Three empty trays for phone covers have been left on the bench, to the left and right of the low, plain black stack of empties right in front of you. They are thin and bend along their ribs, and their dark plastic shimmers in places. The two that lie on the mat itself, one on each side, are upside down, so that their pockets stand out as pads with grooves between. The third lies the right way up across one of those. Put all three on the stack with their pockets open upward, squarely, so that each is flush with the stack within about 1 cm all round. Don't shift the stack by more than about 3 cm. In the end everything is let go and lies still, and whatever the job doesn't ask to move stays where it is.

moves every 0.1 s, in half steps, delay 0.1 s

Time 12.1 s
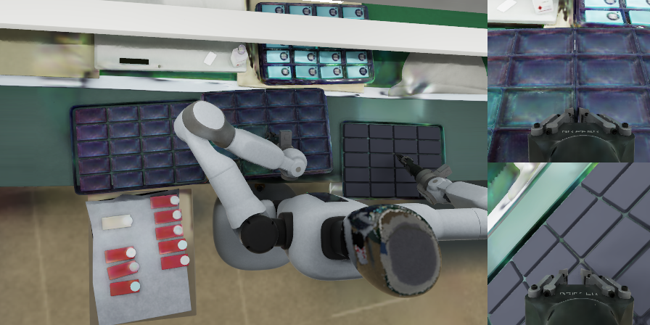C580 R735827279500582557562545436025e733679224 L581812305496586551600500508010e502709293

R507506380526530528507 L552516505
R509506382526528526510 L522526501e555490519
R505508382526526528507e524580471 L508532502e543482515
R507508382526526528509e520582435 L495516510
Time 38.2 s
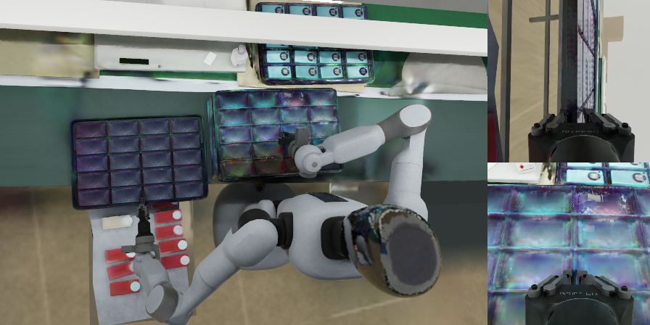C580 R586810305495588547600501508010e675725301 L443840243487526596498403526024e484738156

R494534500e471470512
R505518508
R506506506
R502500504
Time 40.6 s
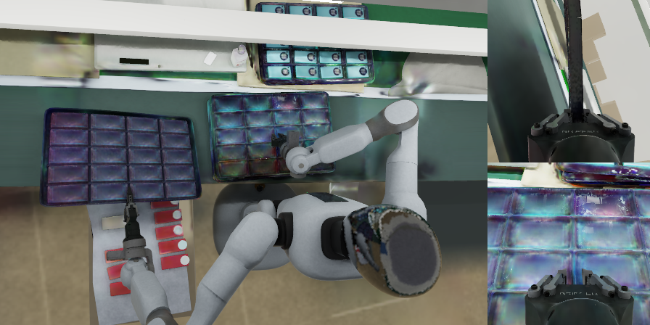C580 R585822306496588547600500509025e668721303 L438789247480525595539413531012e489694148

R517434515500502500506 L484396529505506544490
R551450521 L487408523505504546490
R581472523e592442478 L489416519503504546490
R613486523e615442461 L493426518503506544490
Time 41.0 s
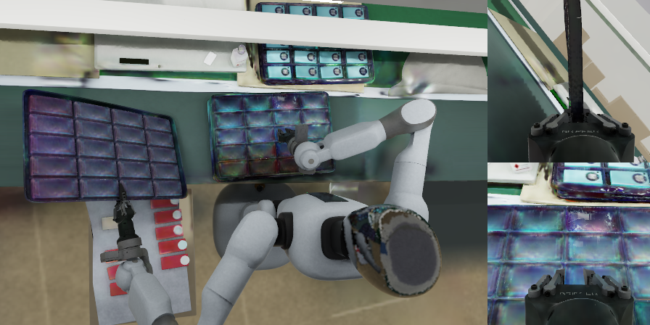C580 R595812310496588548600501508030e680713300 L434774249476519595566432531012e494686146

R625488526 L493434514501506544490
R629490526 L495444510501506544490
R629488524 L496450508501506544490
R629488524 L498460506499504544490
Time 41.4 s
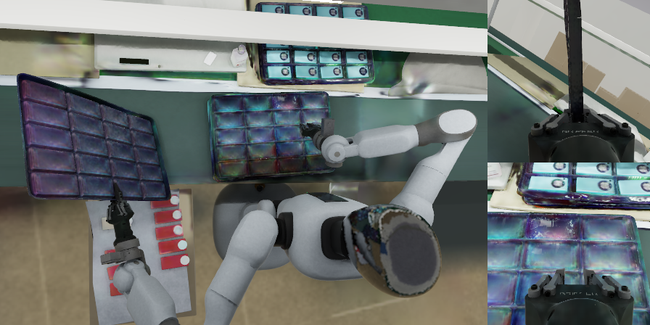C580 R619810316496588548600500509030e704705286 L433765250473514595585457530012e499684144

R627490526e624492379 L498462504497504546490e527516478
R627490526e615506367 L500468502495504544490e534524472
R627490526 L496470502497502544490
R627490524 L498476504495502544490
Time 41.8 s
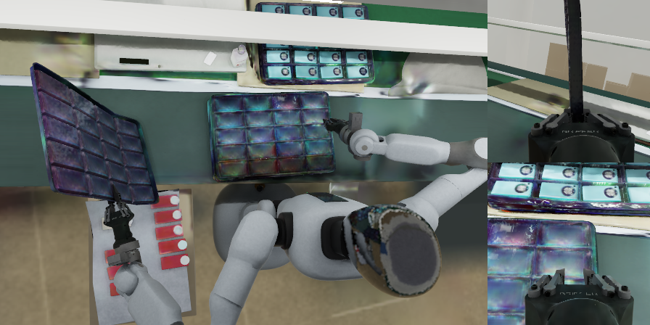C580 R644808322495588547599500510030e726703262 L432762248471511595595490531012e503685141

R631490522 L500484502491502542490e523516481
R629492514498504502505e553530355 L504494500488502539490e534526474
R630492508500504502505e539538358 L500494502487500541490
R630492500500506502513 L500496502485498541490
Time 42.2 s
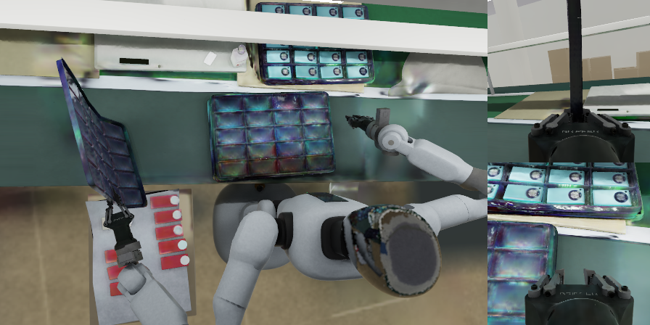C580 R670806325496588547599499511034e737707235 L431763247467512594593523530013e509688138

R631494494500506502510 L502502502484498539490e548544469
R627496490500504502515 L502512500484498537490e561570460
R623496486500504502511 L498512502486498537490
R603494488502504502513 L498518504484502539490
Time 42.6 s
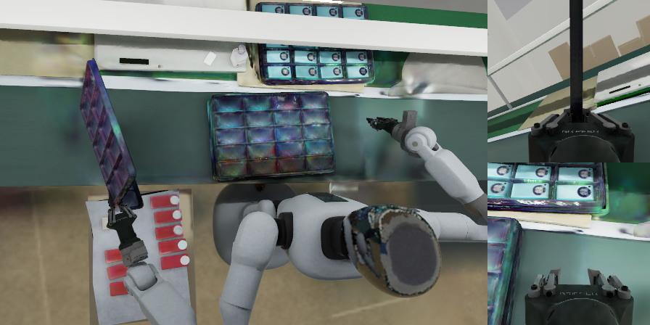C580 R695805323495588547600500510051e739711213 L431767245461515591581553526013e516696133

R591498484500504502508 L496526502484504539490e531570482
R565504484498504502507 L494538500484506537490e523578487
R543502491 L488544497484508537490
R516500495 L486554499484512537490
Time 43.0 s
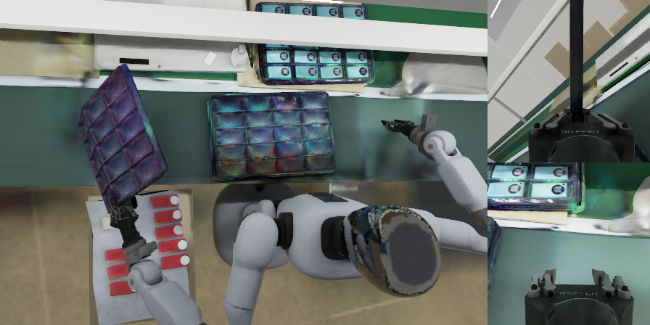C580 R709804321496588547600500509061e739709204 L431774245462515591562577513013e520709131

R506500498 L486564499484514535490
L482566497486516533490e469554512
R496498502 L488564503486522533490e457542517
R496498502 L486568503484522533490
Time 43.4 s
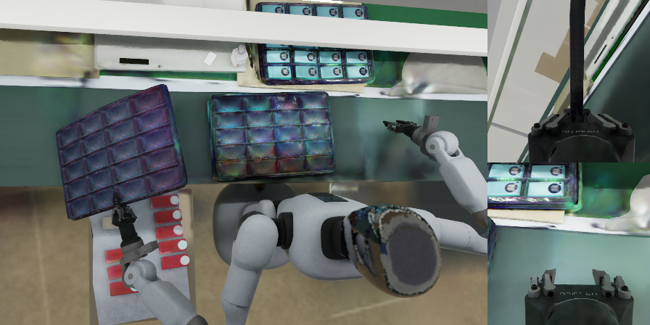C580 R710804321496588547600500508061e738708204 L430789244471519594540591494013e516721133

R496500502 L482568501484520533490
Re500488506 L480566501486520533490e450532525
Re500486506 L478566501486520533490e438514528
L482578499486514527490
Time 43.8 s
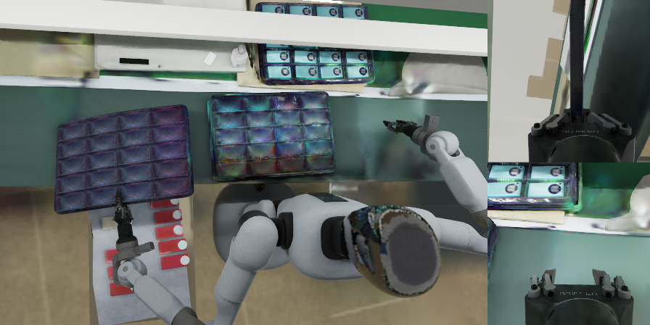C580 R710804321496588547600500508061e738707204 L429804245482524595513597478013e508730137

L482582497491508519490
L486580497497504510490e452528533
L484578497e448520537
L488576493498498500507
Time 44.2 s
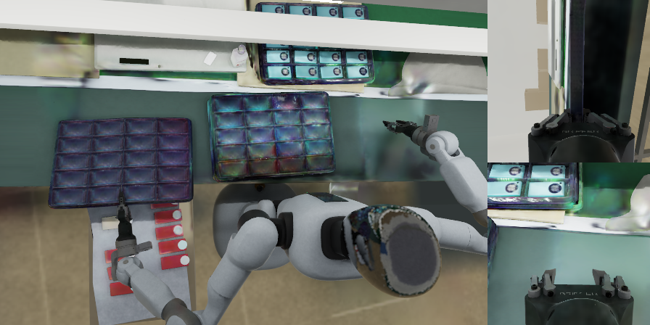C580 R710805321496588547600501508061e738706204 L428821243484525596504597476013e500736143

L488570493
L488568495496498500514e474532530
L490568495e472528534
L490552497
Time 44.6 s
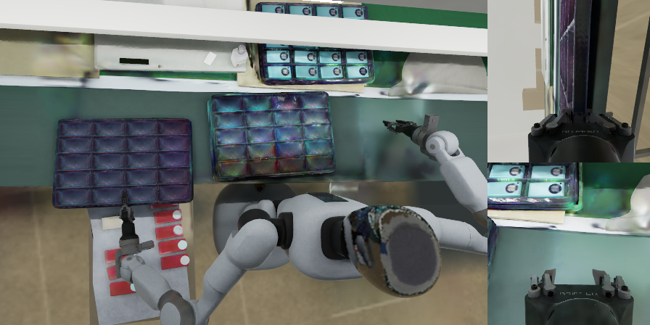C580 R710804321496588547600501508061e738706205 L428834242484525595504597475024e496742149

Re500488506 L488538499498498500496
Re500488504 L488518501500498500495
L488504503
L490500505e490496505
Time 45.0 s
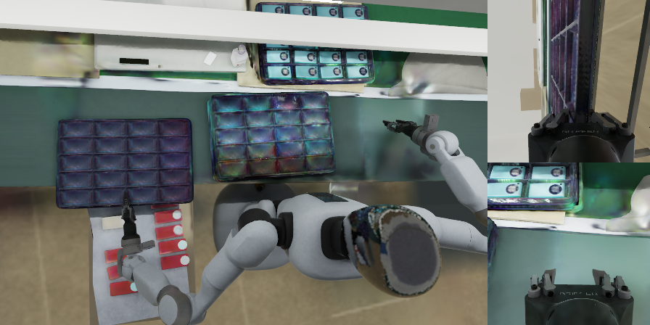C580 R710804321495588547600501508061e738705205 L428839241484525595505597475024e494746152

L490500505e490494503
L490500505
L492500503
L492500503
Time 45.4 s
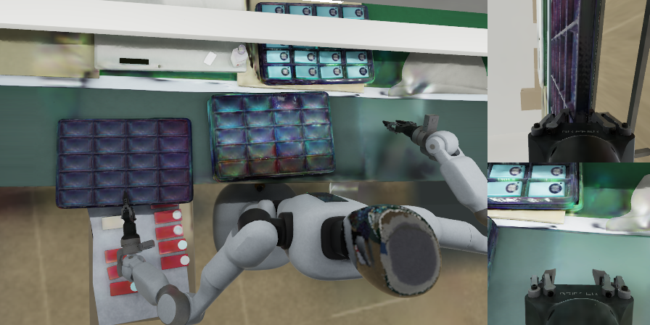C580 R710805321496588547600501508061e738705205 L428839242484526595505597475024e493745152

L496500504
L496500502
hold
hold
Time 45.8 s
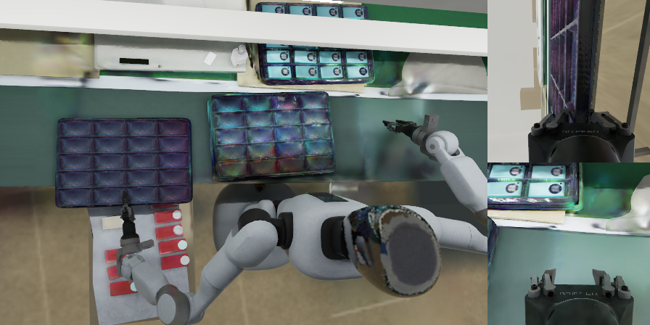C580 R710804321496588547600501508061e738705205 L427839242483526595505597475024e493746152

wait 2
L500506500500500500517
L500510500500500500517
L503510484500500500521
L506508466500500500512
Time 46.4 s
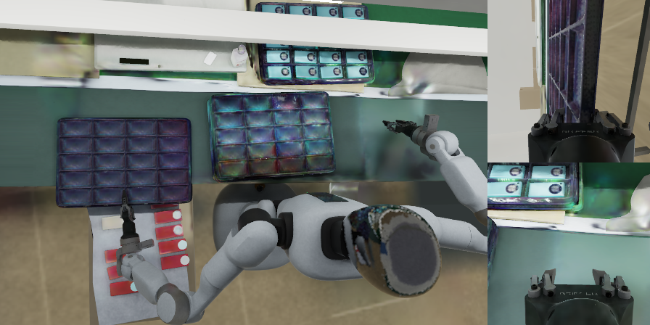C580 R710804321496588547600501508061e738705205 L427840241483525595504597475042e493746153

L512508439500500500507e496484494
L517504419e497480492
L515502415494500498500
L513496425494498496500
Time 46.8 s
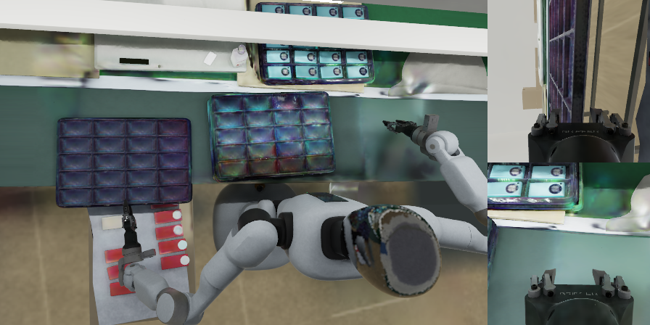C580 R710804321496588547600501508061e738705205 L429841228483526595505597475048e493742151

L511474455491496487500
L505456478485494481500
L508426502482494473490e473354478
L513414515478492467490e460326500
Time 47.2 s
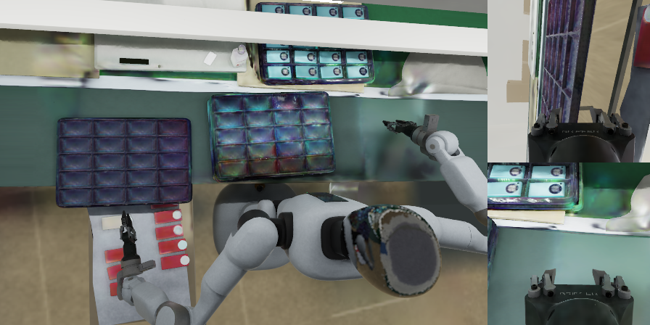C580 R710804321496588547600501508061e738705205 L428833220480538590519592465046e492726147

L518434533478490465490
L519456545482484463495
L518484563486480461500
L514504571488476463500e450440557
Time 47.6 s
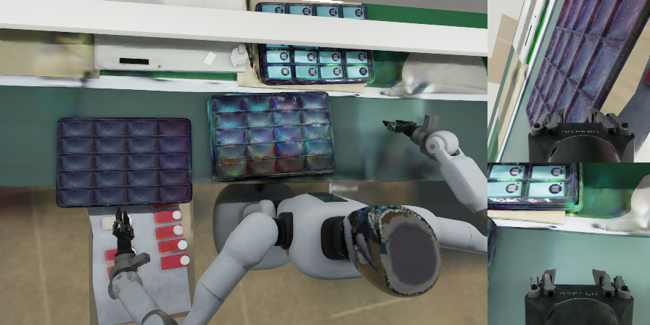C580 R710804321496588547600501508061e738705205 L428823227481556581548577458037e484701152

L511514577488474465500e450456559
L511516573486474463500
L510514571488474463500
L506514572488474465500
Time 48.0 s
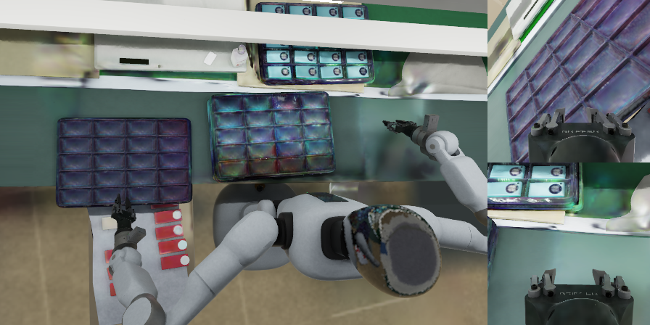C580 R710804321496588547600501508061e738705205 L428827242481568571575557466037e475693163

L502514570486472465500
L502512572488474465500
L502512570488474467500
L496512568486472467500
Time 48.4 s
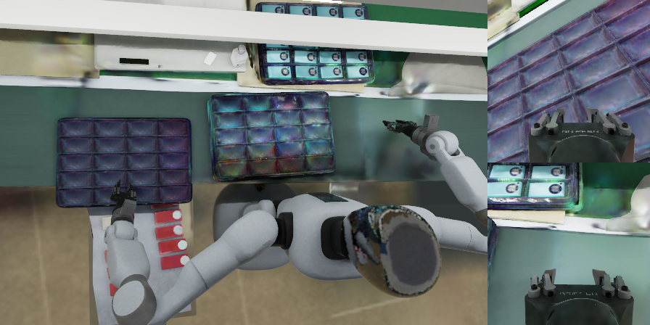C580 R710804321496588547600501508061e738705205 L428830256486579560593532480037e468693172

L494510566488472467500
L490510565490472469500
L489510553490478475500
L487506545491482481500e477514549
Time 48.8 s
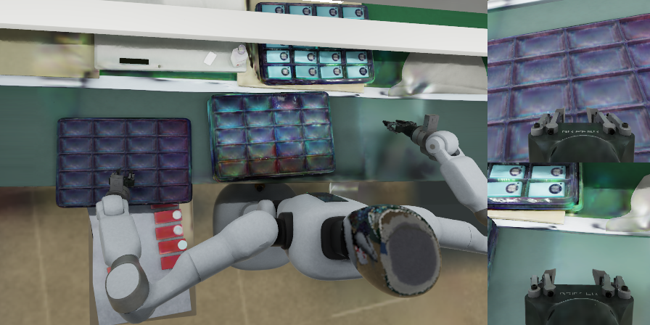C580 R710804321496588547600501508061e738705205 L428833269495586550600507497037e463697181

L488504529495486488500e486506535
L491504515497492492500
L494504502
L494500502
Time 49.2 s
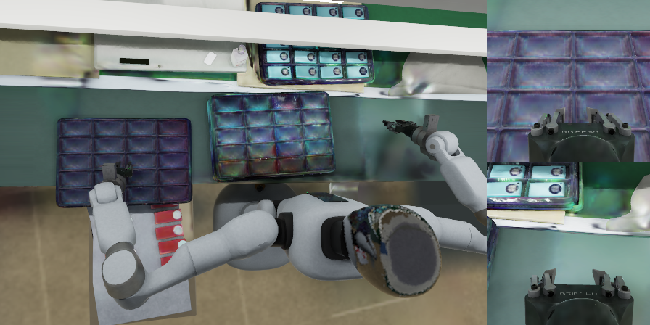C580 R710804321496588547600501508061e738705205 L427834273498588547600500504037e460699186

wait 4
L500504500
L500508502500502502500
L500512502
L500510500
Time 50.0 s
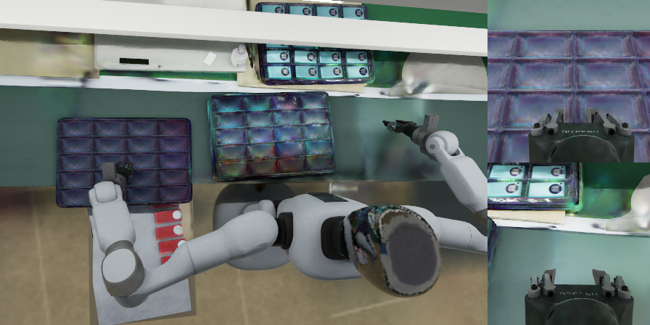C580 R710804321496588547600501508061e738705205 L427835274498588547600500503037e460700187

L498510498
L498510500
L498512500
L498508498
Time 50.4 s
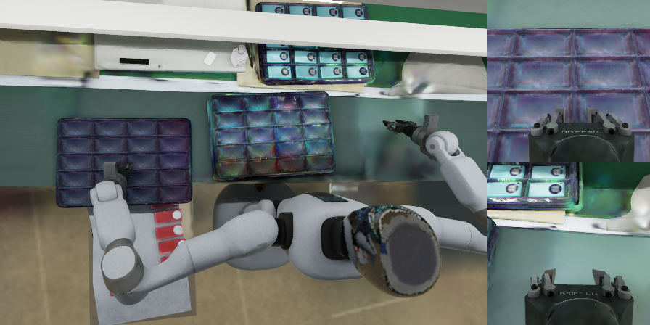C580 R710804321496588547600501508061e738705205 L427837274498588547600501503037e460700189

L498506498
L498506500
L498508500
L498508500
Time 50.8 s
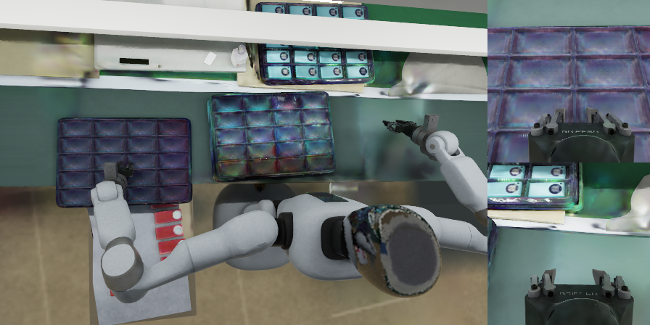C580 R710804321496588547600501508061e738705205 L427838274498588547600500503037e459701190

L498506498
L498506498
L498508498
L498508500
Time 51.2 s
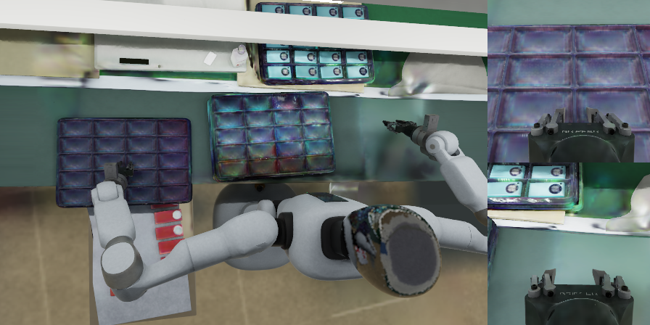C580 R710804321496588547600501508061e738705205 L427839274498588548600500503037e459701191

L500500500
L500500500500500500500
L500500500
L500498498
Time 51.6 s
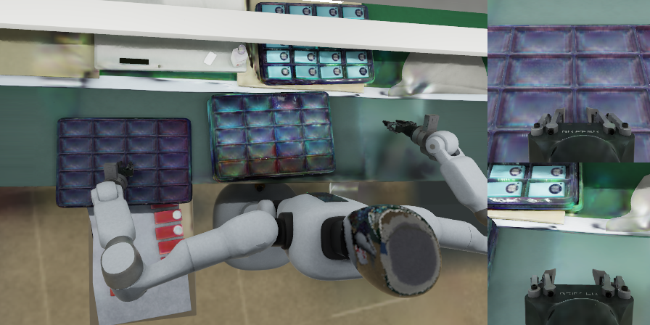C580 R710804321496588547600501508061e738705205 L427839274498588548600500504037e459701190

hold
L500498498500500500464
L502498498500500500464
L502498498500500500476
L502500498500500500492
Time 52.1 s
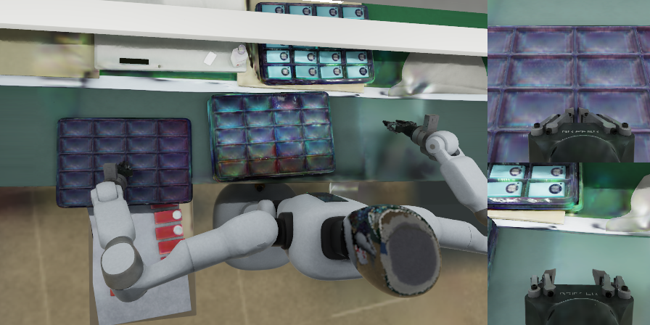C580 R710804321496588547600501508061e738705205 L427839274498588548600500504009e459701190

L500488498500500500492
L500478498500500500492
L500454502
L502436504
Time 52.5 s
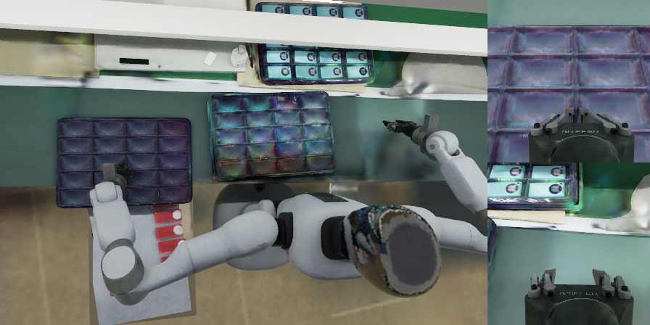C580 R710804321496588547600501508061e738705205 L427834273498588547600500504009e461699186

L501418508
L503414510
L503420512e518464475
L503428512e515464485
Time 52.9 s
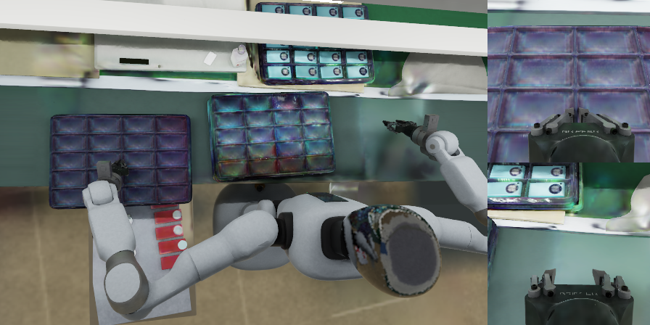C580 R710804321496588547600501508061e738705205 L426818275498588548600500504009e464695179

L504452506
L502470504
L504488500
L502494500
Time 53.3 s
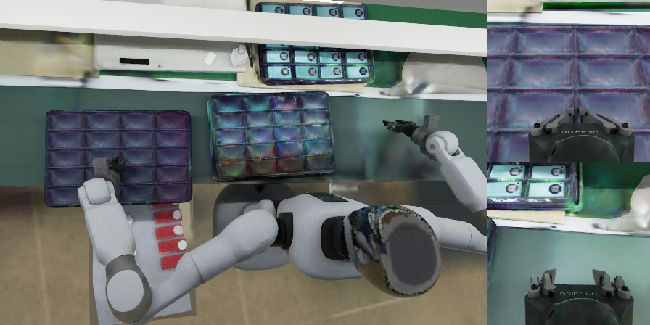C580 R710804321496588547600501508061e738705205 L427811276498588548600500504009e466691177

hold
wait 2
L515498509
L533496518
L568490538
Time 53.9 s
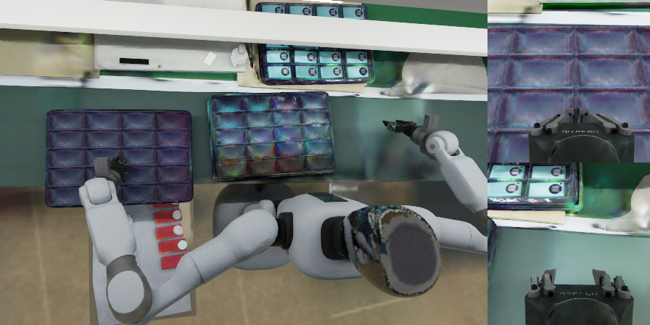C580 R710804321496588547600501508061e738705205 L430810277498588547600500504009e466690177

L589486552
L612484565502500498492e495482520
L618484565e490478533
L622488562
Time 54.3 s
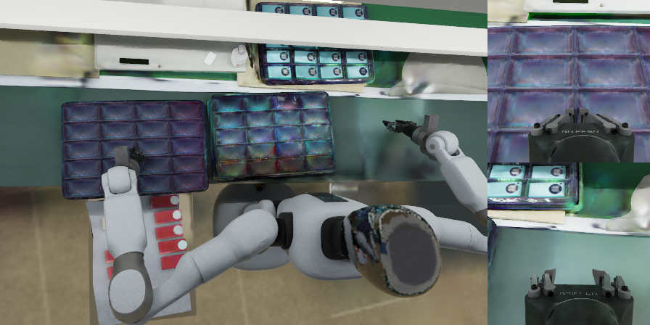C580 R710804321496588547600501508061e738705205 L448807288496588548600501507009e465690180

L620486562
L618484561500500500492e481504547
L620482566e478504561
L621486560
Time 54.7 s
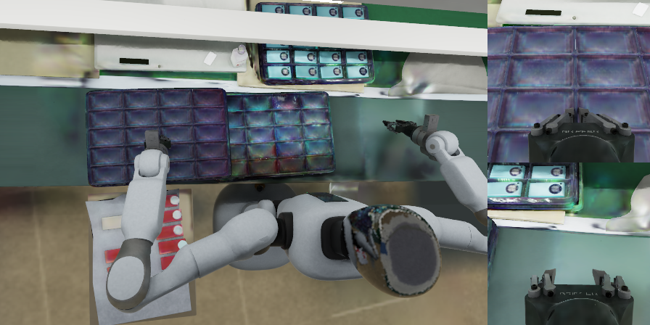C580 R710804321496588547600501508061e738705205 L471805301495588547600501508009e461692189

L619486559
L619484555502502500492
L621484554e479546583
L626486544502500498492e482550589
